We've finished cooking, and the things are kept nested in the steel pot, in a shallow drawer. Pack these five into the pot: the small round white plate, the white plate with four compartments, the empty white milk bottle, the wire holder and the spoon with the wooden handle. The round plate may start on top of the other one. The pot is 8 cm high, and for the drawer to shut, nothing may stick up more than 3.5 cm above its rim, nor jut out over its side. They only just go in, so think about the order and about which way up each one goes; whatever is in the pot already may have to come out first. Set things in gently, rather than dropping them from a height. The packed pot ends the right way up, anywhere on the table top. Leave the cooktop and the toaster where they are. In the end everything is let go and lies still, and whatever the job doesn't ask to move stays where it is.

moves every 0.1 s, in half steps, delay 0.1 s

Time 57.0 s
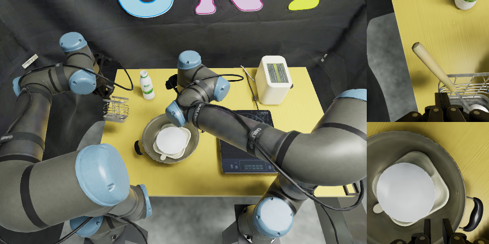C558 R495709382493600495581508558017 L409695400501600509598500481003

R668450550500536500500
R714442543500544500500
R739434526500550502500
R751434502500552500500
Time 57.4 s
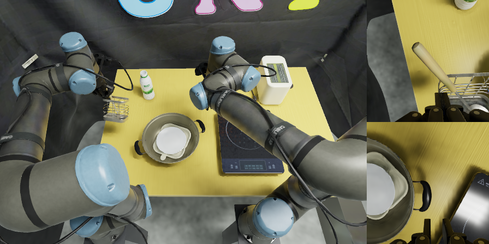C558 R526700390492600497592509538017 L409695400501600509598500481003

R744438477500552500500
R722442456500548500500
R687448447502542500500
R643462447500532500500
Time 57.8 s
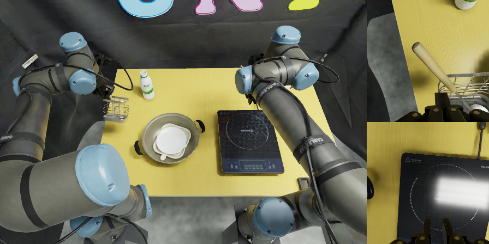C558 R568689386491600499599509507017 L409695400501600509598500481003

R586474461500520500500
R537488481500510500500
R509496494
hold
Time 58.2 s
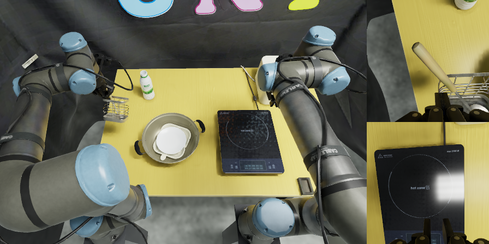C558 R583685380491600500599509495017 L409695400501600509598500481003

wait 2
L510502498498500498498
L536508497495496497498
L576516492491490494498
L613524485486486490498
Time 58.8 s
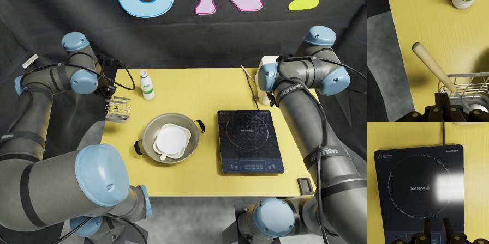C558 R583685380491600500599509494017 L413696399502600507598499483003

L642528473480482490498
L658530462476480492498
L665530449475476497498
L663530435473476499498
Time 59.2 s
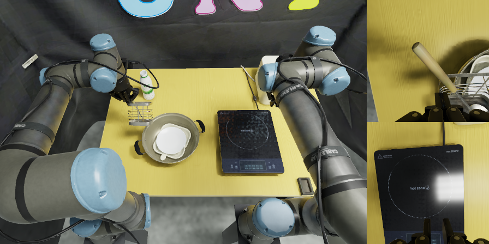C558 R583685379492600500599509494017 L438701394508600495600492494003

L655528426472478503498
L636524424474480505498
L613520428479482508498
L584514439483486507498
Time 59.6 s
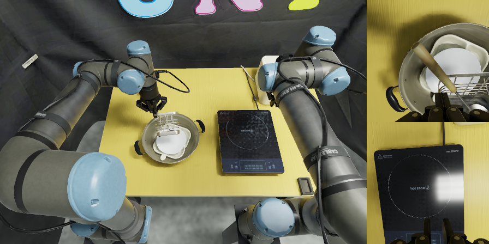C558 R583685379492600500599509494017 L465706381507598480599494509003

L554508461489492506498
L523502483494496503498
L506500497
hold
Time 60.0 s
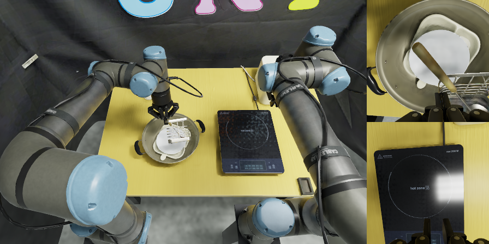C558 R583685379492600500599509494017 L474707374505596474599499515003

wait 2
L498512502496500499498
L499522506489500498498
L497526507487500498498
L498526509487500498498
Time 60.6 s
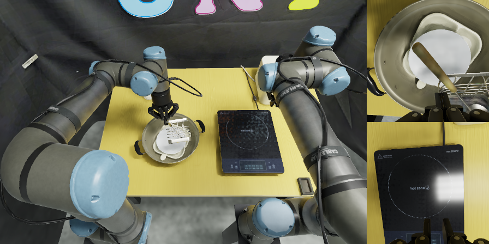C558 R583685379492600500599509494017 L474710375506595470599498515003

L497528507487500498498
L498526509489500498498
L497526507489500498498
L498528509487502496498
